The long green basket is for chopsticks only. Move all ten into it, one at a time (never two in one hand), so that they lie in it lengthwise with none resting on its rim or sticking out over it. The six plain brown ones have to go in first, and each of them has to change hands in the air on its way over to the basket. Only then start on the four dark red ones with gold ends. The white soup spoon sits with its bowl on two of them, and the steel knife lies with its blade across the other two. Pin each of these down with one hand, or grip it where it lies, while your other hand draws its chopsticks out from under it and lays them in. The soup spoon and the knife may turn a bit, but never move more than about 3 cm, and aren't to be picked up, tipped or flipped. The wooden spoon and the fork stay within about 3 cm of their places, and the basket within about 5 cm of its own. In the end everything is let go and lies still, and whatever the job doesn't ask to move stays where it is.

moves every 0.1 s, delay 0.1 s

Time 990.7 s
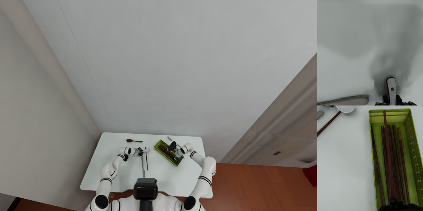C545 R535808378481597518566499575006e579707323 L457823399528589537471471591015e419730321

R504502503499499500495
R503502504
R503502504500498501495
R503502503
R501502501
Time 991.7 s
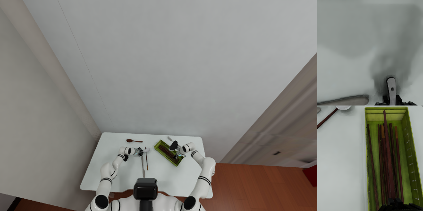C545 R538809381480597517564500577006e578709323 L457823399528589537471471591015e419730321

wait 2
R500504499
R500509499
R501517500
R502522500
R501521498
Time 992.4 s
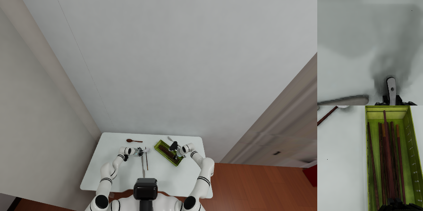C545 R538813381480596517563500577006e577712323 L457823399528589537471471591015e419730321

R499518498
R500513499
R501509500
R501505500500500499514
R500502500500500500509
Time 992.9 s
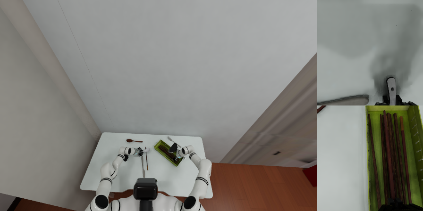C545 R538820381480597517563500577006e575716323 L457823399528589537471471591015e419730321

R500501500500499500506
hold
hold
hold
hold
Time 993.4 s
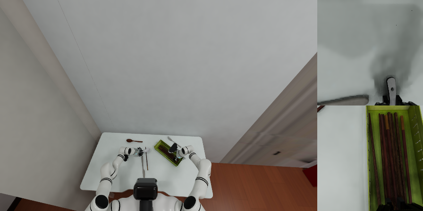C545 R538820381480597516563500578015e575716323 L457823399528589537471471591015e419730321

hold
R500494500
R500488500
R499475501
R498465501501501500500
R486469499501505499508
R477479495501507499508
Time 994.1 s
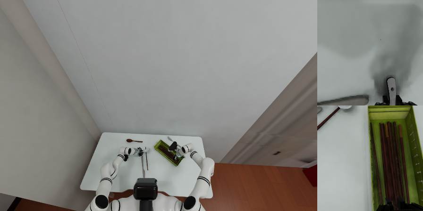C545 R536810380480597516566501575016e577710323 L457823399528589537471471591015e419730321

R472485493501505500505
R472492494502506500500
R468498493502507499500
R464501491501506500500
R463501491501506500500
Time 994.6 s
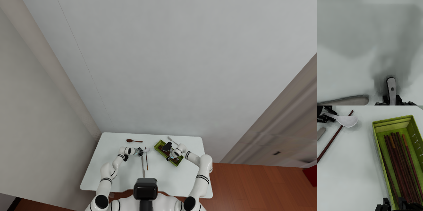C545 R523806376483597520576500565022e575706326 L457823399528589537471471591015e419730321

R465503490501507499500
R464503489501506500500
R464503489501506500500
R464503489501507500500
R463503489501507500500
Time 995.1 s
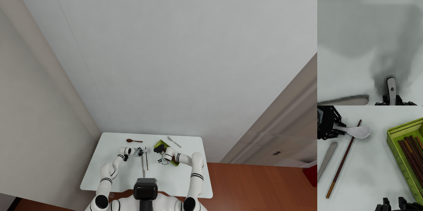C545 R504807371486596524587500550022e561708331 L457823399528589537471471591015e419730321

R464503488500507500500
R464504489500507500500
R464503490501507500500
R463503489501507500500
R464503489501507500500
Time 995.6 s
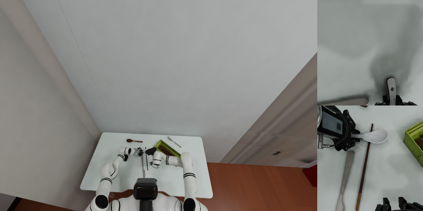C545 R487809366490596526594500535022e545712332 L457823399528589537471471591015e419730321

R468503490501507500500
R478503493500504499500
R484507497500504499500
R488510499501505500500
R488510498501504500500
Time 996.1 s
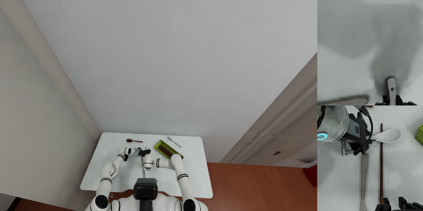C545 R476812363494596528597500524022e531715330 L457823399528589537471471591015e419730321

R490509499500503500500
R491507500500503501500
R494504500
R496504501500502500500
R498506503e492497498
